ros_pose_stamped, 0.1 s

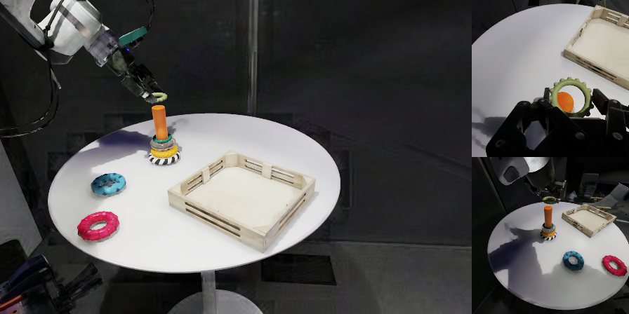R 655 345 227, 46 -47 -75, -74 -67 -4, 68. Camera 179 -485 531, 61 62 -49, 71 -70 0
pose: {position: {x: 0.6548, y: 0.3452, z: 0.2273}, orientation: {x: 0.852, y: -0.387, z: 0.329, w: 0.125}}
gripper: {position: 0.0682}

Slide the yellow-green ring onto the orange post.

pose: {position: {x: 0.6618, y: 0.3549, z: 0.2168}, orientation: {x: 0.858, y: -0.384, z: 0.310, w: 0.142}}
gripper: {position: 0.0277}
